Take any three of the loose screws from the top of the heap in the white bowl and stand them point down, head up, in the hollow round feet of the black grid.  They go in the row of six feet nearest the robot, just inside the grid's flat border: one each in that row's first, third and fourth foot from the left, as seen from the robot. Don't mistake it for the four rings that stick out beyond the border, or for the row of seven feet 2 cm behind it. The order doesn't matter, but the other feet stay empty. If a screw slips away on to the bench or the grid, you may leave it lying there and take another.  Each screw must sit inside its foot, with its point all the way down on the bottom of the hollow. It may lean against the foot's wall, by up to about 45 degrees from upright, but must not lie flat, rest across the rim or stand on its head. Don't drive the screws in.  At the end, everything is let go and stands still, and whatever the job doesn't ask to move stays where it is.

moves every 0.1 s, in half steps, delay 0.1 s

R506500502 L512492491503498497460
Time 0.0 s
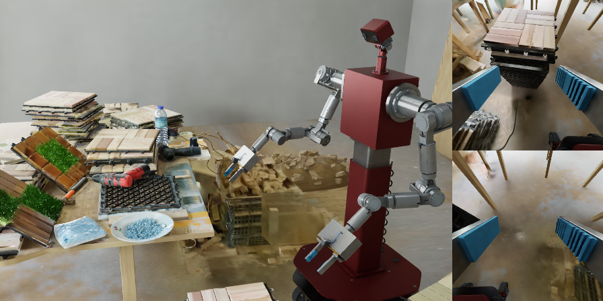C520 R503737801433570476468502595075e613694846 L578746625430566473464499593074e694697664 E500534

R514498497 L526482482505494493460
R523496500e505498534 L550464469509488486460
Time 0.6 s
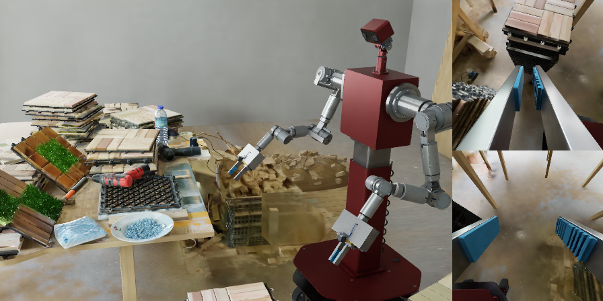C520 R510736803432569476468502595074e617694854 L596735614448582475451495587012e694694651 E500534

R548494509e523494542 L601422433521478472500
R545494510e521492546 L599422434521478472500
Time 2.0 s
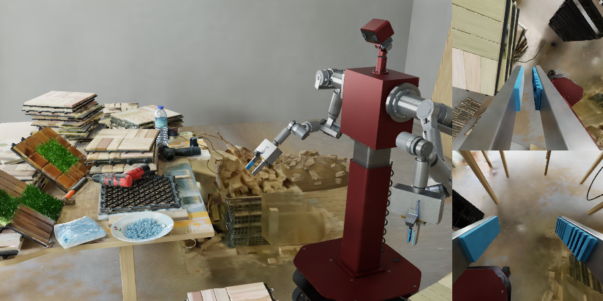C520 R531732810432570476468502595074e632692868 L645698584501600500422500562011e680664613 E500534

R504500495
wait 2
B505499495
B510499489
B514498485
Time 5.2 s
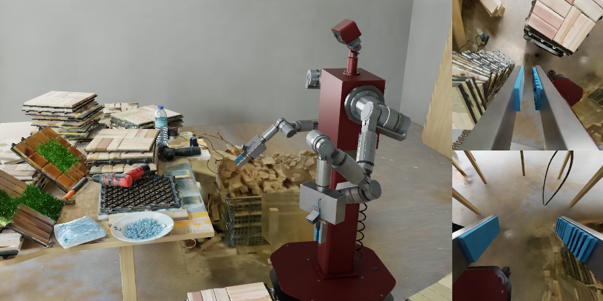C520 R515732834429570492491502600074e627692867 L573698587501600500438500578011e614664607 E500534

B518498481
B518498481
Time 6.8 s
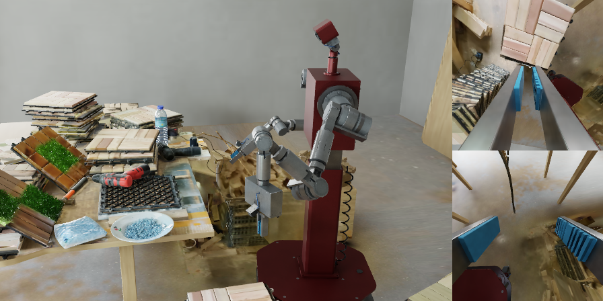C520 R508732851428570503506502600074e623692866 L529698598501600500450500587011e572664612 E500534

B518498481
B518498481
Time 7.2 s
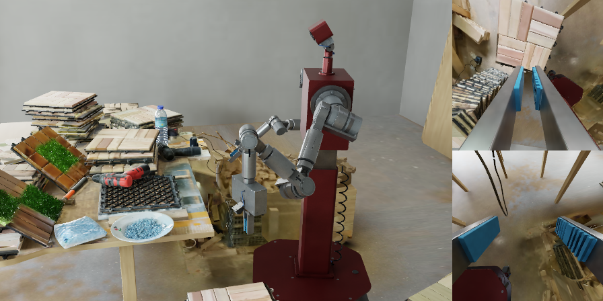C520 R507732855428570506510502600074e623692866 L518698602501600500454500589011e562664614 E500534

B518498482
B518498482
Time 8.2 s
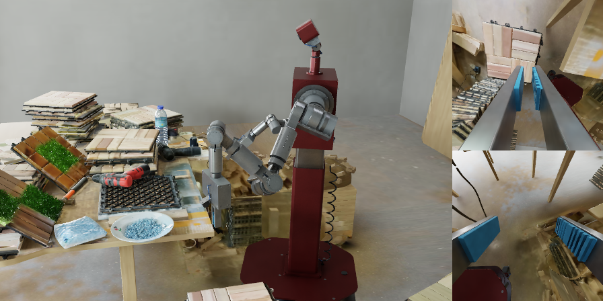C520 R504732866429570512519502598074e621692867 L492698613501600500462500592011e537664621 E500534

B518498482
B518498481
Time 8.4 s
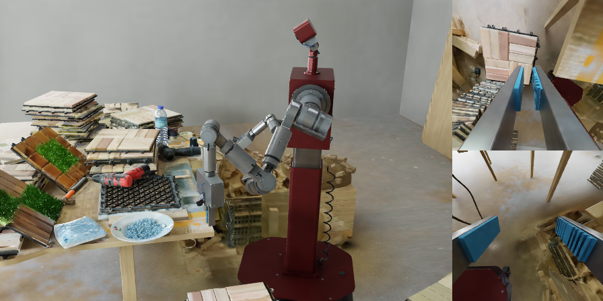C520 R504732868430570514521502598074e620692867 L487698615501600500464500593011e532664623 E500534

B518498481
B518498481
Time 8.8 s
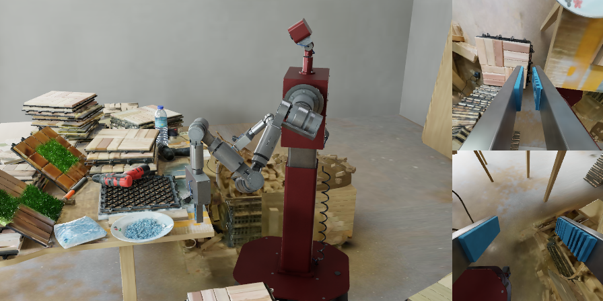C520 R503732873430570516524502597074e620692867 L477698621501600500467500594011e522664626 E500534

B518498482
B518498482
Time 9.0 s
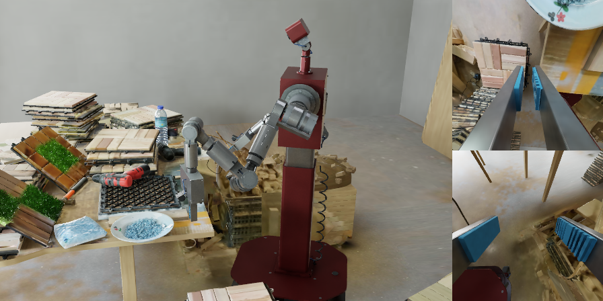C520 R503732875430570518526502596074e619692867 L472698623501600500469500595011e517664628 E500534

B518498482
B518498482
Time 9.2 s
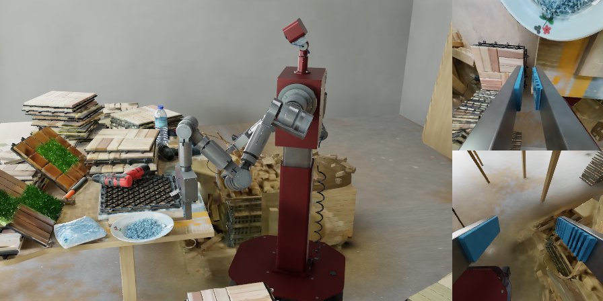C520 R503732877431570519528502596074e619692867 L467698626501600500471500596011e513664630 E500534

B518498482
B518498482
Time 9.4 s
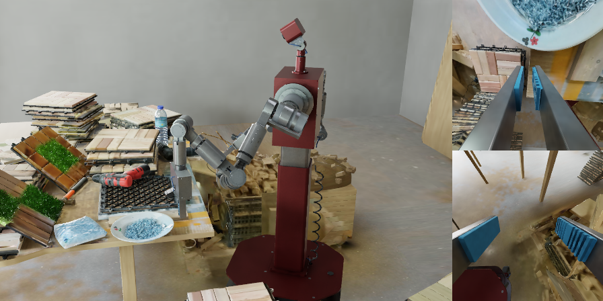C520 R503732880431570520530502595074e619692867 L462698629501600500473500596011e508664632 E500534

B518498482
B518498481
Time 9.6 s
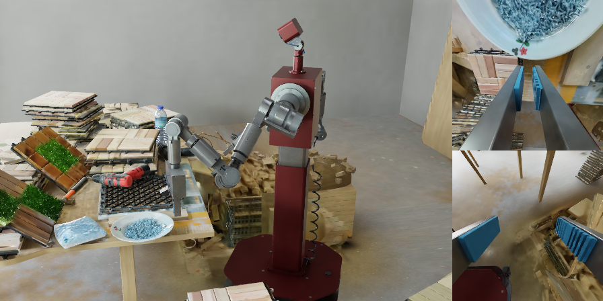C520 R503732882432570521531502595074e618692867 L457698632501600500474500597011e503664635 E500534

B518498481
B514499487
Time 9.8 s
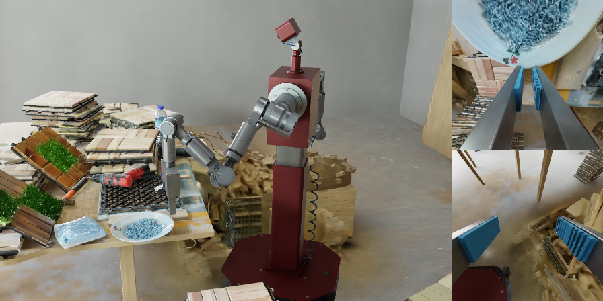C520 R503732884432570523533502594074e618692868 L453698635501600500476500597011e499664637 E500534

B509499492
hold
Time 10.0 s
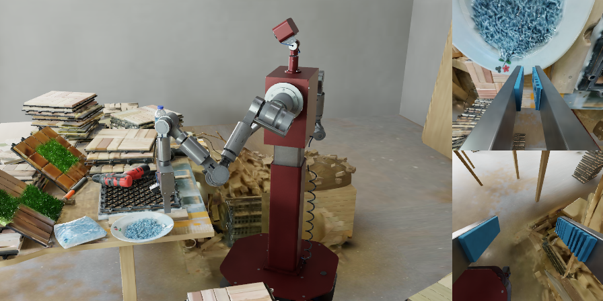C520 R503732886432570524535502594074e618692868 L449698638501600500478500597011e495664639 E500534

hold
hold
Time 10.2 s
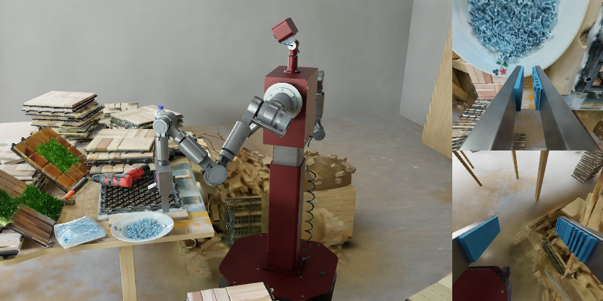C520 R503732887432570524535502594074e618692868 L448698639501600500478500598011e493664640 E500534

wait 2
L490512489504504492500
L481524477507508485500
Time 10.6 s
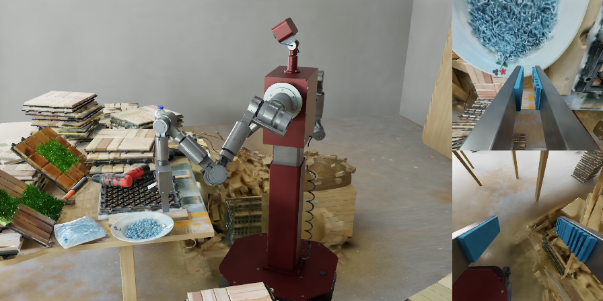C520 R503732887432570524535502594074e618692868 L447699639502600500479500598011e493664639 E500534

L476532468511508482500
L474540467512510479500
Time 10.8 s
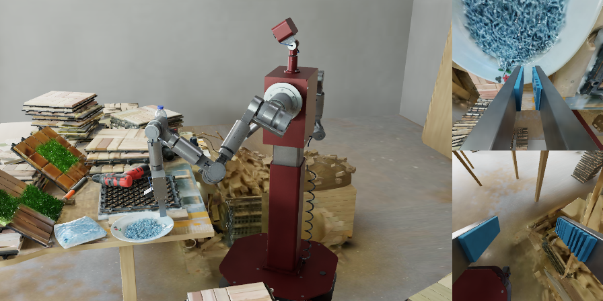C520 R503732887432570524535502594074e617692868 L445702636509600503482498598011e491660638 E500534

L482528479506506487500
L493516492
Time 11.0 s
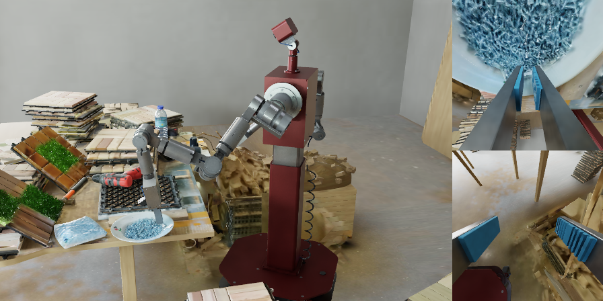C520 R503732887432570524535502594074e617692868 L443706632516599507485496599011e489655636 E500534

L497506499
hold
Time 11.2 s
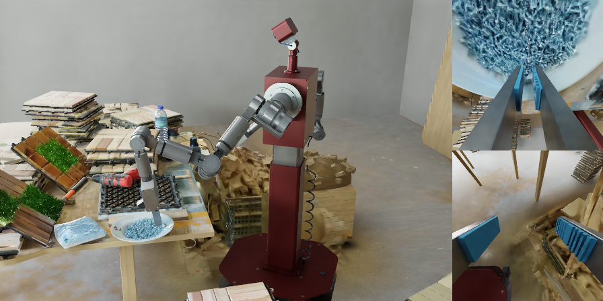C520 R503732887432570524535502594074e617692868 L442708632516598507485495599011e488654636 E500534

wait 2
L500506500
L500514500
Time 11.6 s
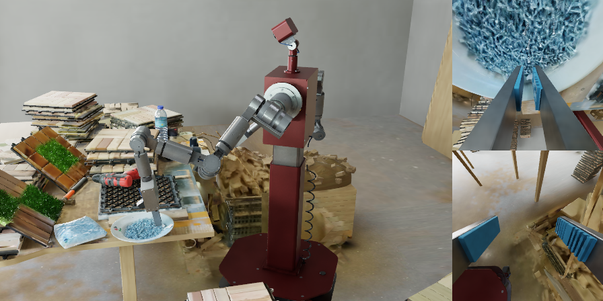C520 R503732887432570524535502594074e617692868 L442708632516598507485495599011e488654636 E500534

L498518501
L499522503
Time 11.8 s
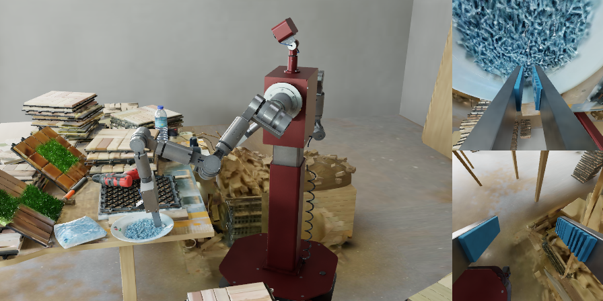C520 R503732887432570524535502594074e617692868 L442709632516598507485495599011e488655636 E500534

L500516500
L500510500
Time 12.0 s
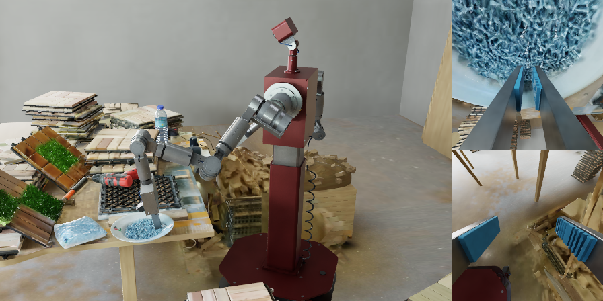C520 R503732887432570524535502594074e617692868 L442711632516598507485495599011e488655637 E500534

hold
hold
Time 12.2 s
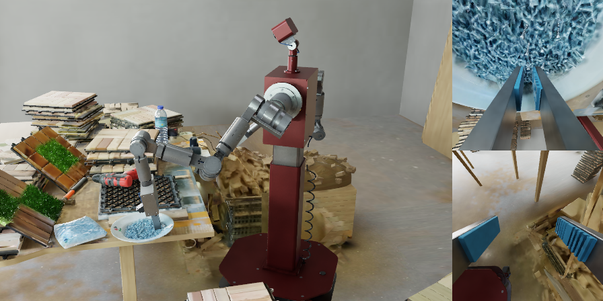C520 R503732887432570524535502594074e617692868 L441712632516598507485495599011e489656637 E500534

hold
hold
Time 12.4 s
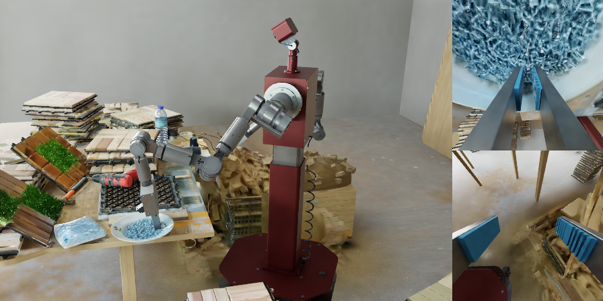C520 R503732887432570524535502594074e617692868 L441712632516598507485495599011e489656637 E500534

L500500500500500500489
L500500500500500500489
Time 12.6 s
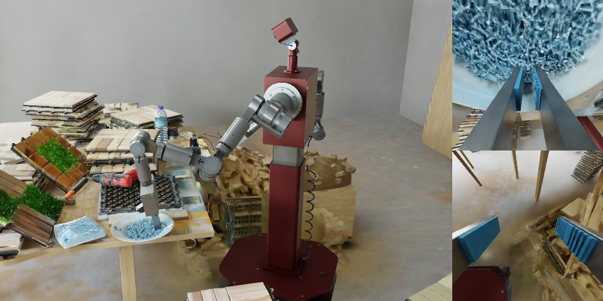C520 R503732887432570524535502594074e617692868 L441712632516598507485495599007e489656637 E500534

hold
hold
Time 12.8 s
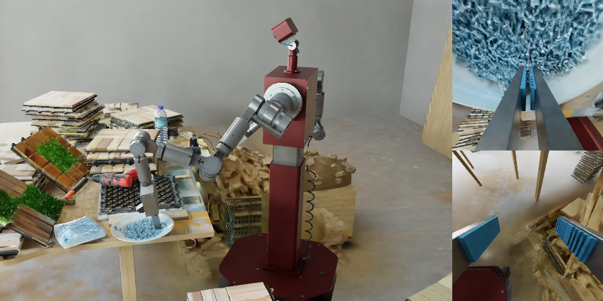C520 R503732887432570524535502594074e617692868 L441712632516598507485495599004e489656637 E500534

hold
L500488500
L500476500
L500460517506492498497
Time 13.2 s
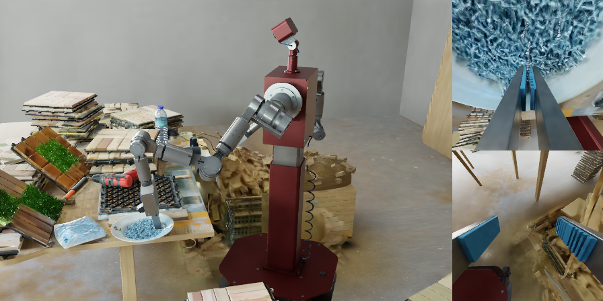C520 R503732887432570524535502594074e617692868 L442711632516598507485495599004e488655637 E500534

L501448534509484497497
L500454574518468496497
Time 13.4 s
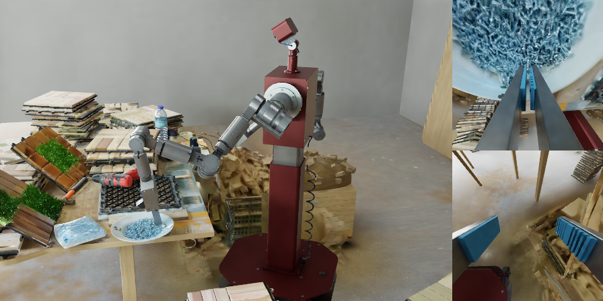C520 R503732887432570524535502594074e617692868 L442706634517598510481493598004e487654638 E500534

L503462611525452493497
L502470628530446488497
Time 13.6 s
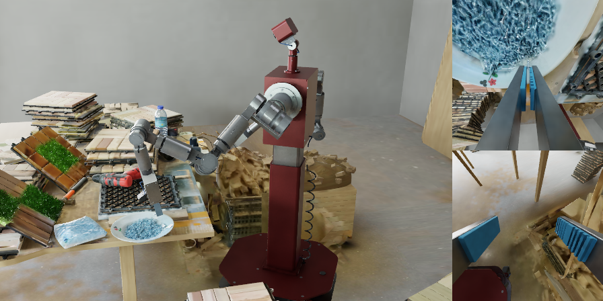C520 R503732887432570524535502594074e617692868 L442701644517597520465487593004e485654641 E500534

L501476637535444484497
L502480639535446479497
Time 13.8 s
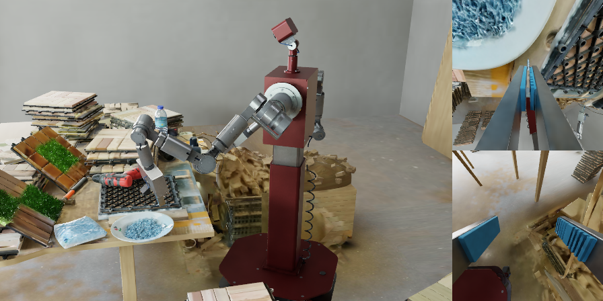C520 R503732887432570524535502594074e617692868 L442699658516592535445479581004e483658648 E500534

L503480637534448476497
L503482637534450471497e503536575
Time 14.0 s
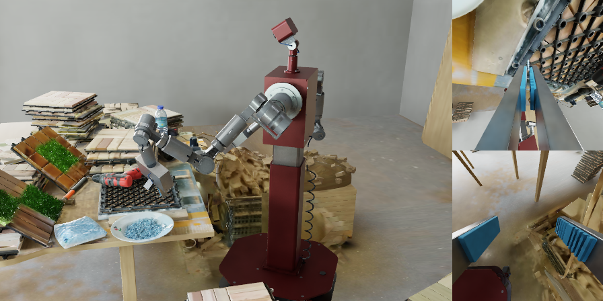C520 R503732887432570524535502594074e617692868 L443696673514586550427475564004e482662657 E500534

L504486638536452469497e512538576
L503490637534454465497
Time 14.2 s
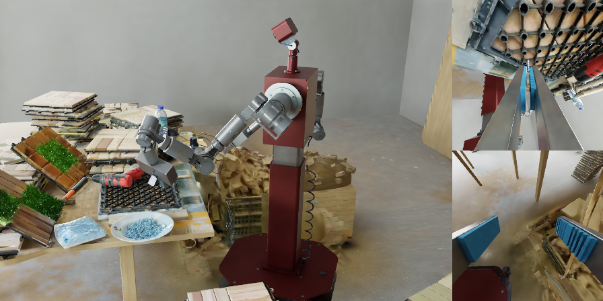C520 R503732887432570524535502594074e617692868 L443694688513577563414477545004e482665666 E500534

L503492637536456462497
L503502611532466465497
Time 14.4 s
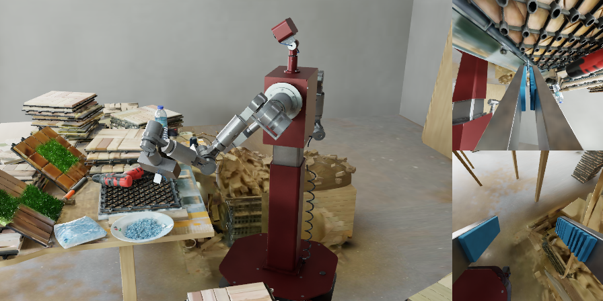C520 R503732887432570524535502594074e617692868 L443693703511566575405485526004e484669675 E500534

L503510588526474472497
L502522542516484484497e527526516
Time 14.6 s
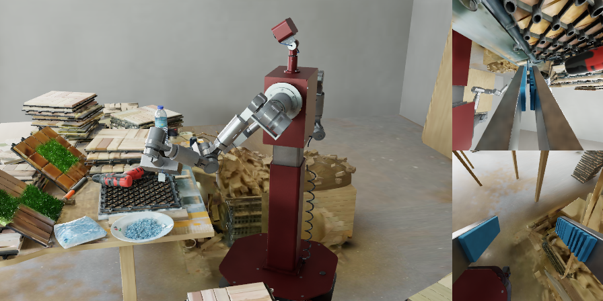C520 R503732887432570524535502594074e617692868 L443694715508556583401495514004e486672683 E500534

L501532502506494494497e521524482
L500526489
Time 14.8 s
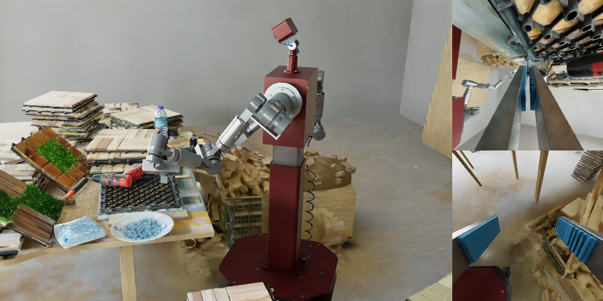C520 R503732887432570524535502594074e618692868 L443696718507552585400499509004e489674685 E500534

L499516490
L498508494
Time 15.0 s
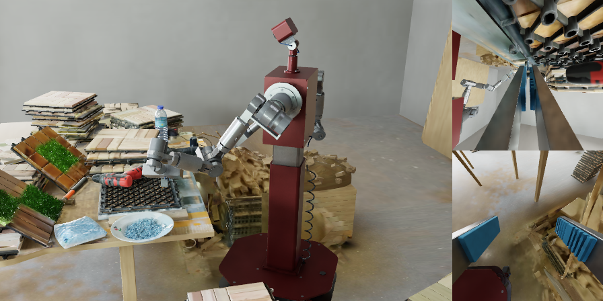C520 R503732887432570524535502594074e618692868 L443699717507551586400500508004e490675683 E500534

hold
hold
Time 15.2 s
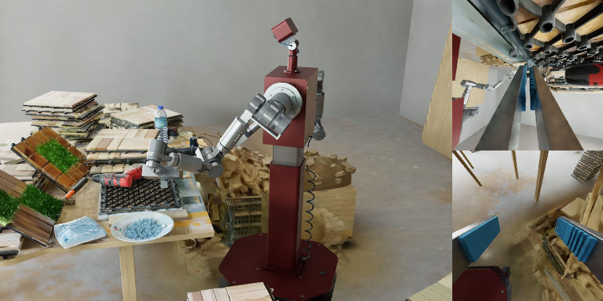C520 R503732887432570524535502594074e618692868 L443700717507551586400500508004e490675683 E500534

hold
L500510500
L499520498
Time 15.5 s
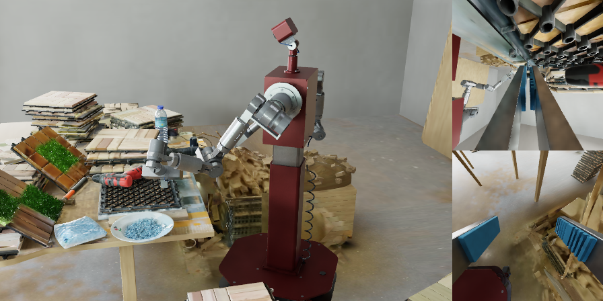C520 R503732887432570524535502594074e618692868 L443700717507551586400500508004e490675683 E500534

L499518496
L499516496
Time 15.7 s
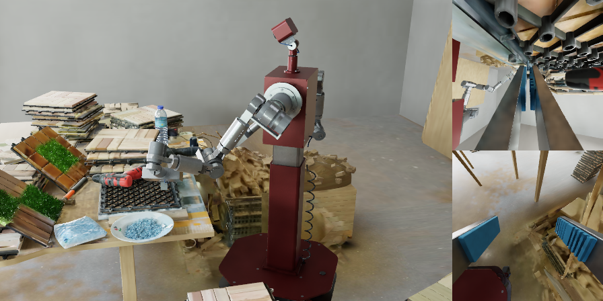C520 R503732887432570524535502594074e618692868 L443702716507551586400500508004e490676682 E500534

L499512496
L501508497
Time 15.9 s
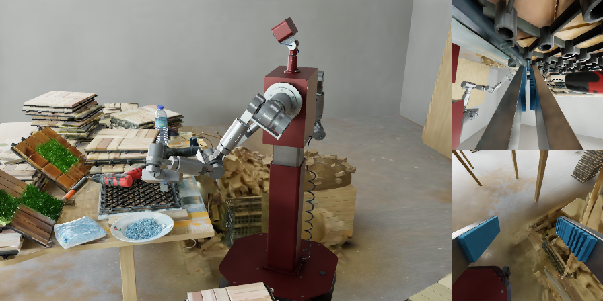C520 R503732887432570524535502594074e618692868 L442704716507551586400500508004e491676682 E500534

hold
hold
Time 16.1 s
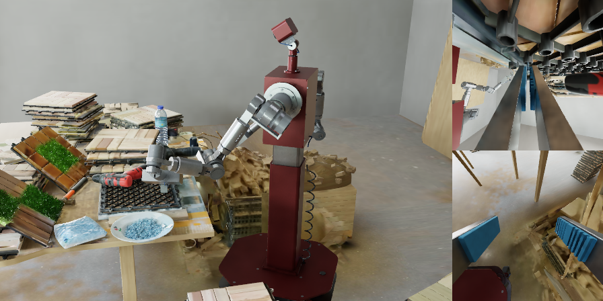C520 R503732887432570524535502594074e618692868 L443704716507551586400500508004e491677681 E500534

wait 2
L500500500498500501514
L500500500498500501507
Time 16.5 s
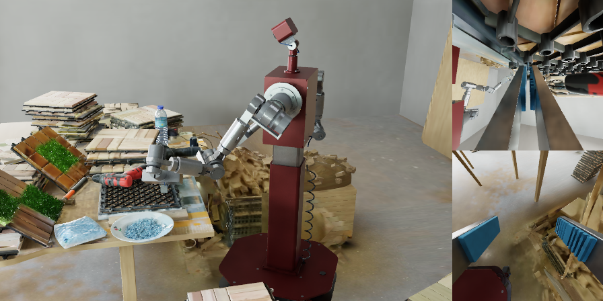C520 R503732887432570524535502594074e618692868 L443704716507551586400500508007e491677681 E500534

hold
hold
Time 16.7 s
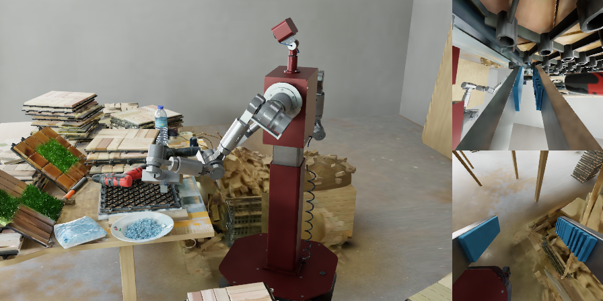C520 R503732887432570524535502594074e618692868 L443704716507552585400499508012e491677681 E500534

hold
hold
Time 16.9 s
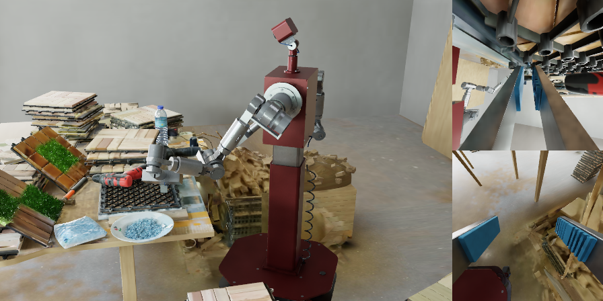C520 R503732887432570524535502594074e618692868 L443704716507552585400499508011e491677681 E500534

hold
L500492500
L500482500
L498472488498504505500
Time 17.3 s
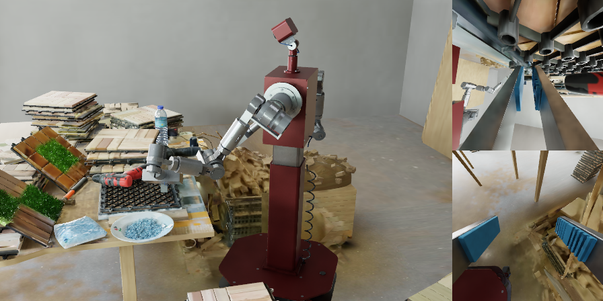C520 R503732887432570524535502594074e618692868 L443704716507552585400500508011e491676681 E500534

L498466475494508513500
L497474442482520527500
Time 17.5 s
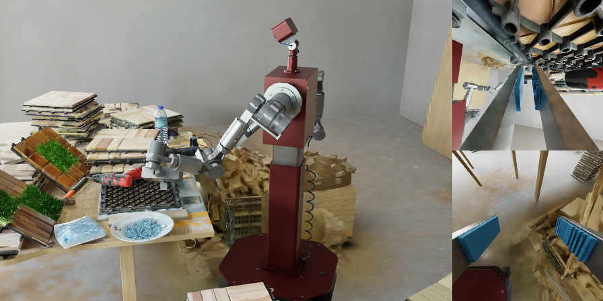C520 R503732887433570524535502594074e618692868 L443701714507553584401498510011e489675680 E500534

L497484414475530538500
L497492399470536542500
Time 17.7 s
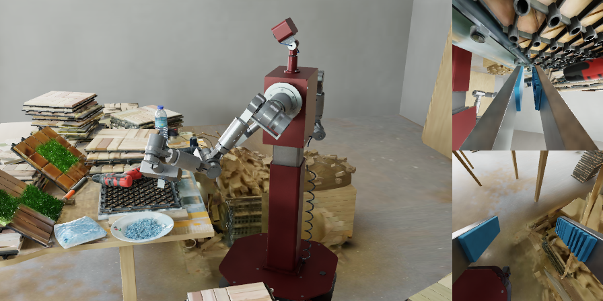C520 R503732887433570524535502594074e618692868 L442698707508561579403486520011e488673676 E500534

L496496391468540543500
L495498389467544539500e499472401
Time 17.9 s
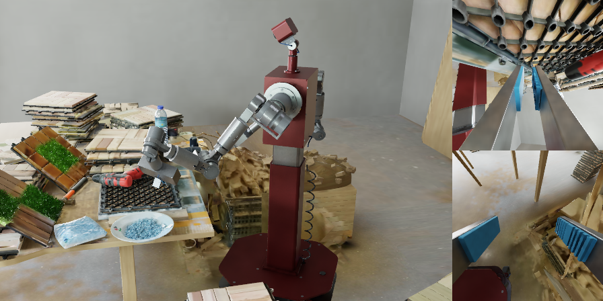C520 R503732887433570524535502594074e618692868 L442697695508570571411473536011e486671667 E500534

L494500387466548537500e505468401
L497504389468550535500
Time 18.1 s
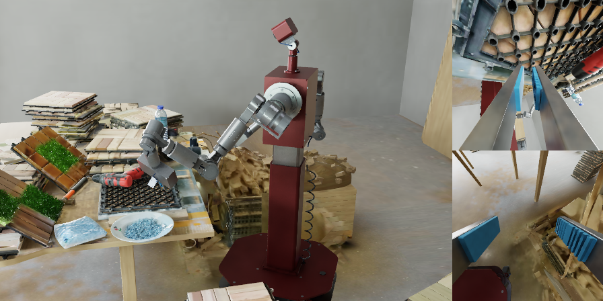C520 R503732887433570524535502593074e618692868 L441697683508580560424467555011e486667657 E500534

L497504389468550530500
L497506389469552526500
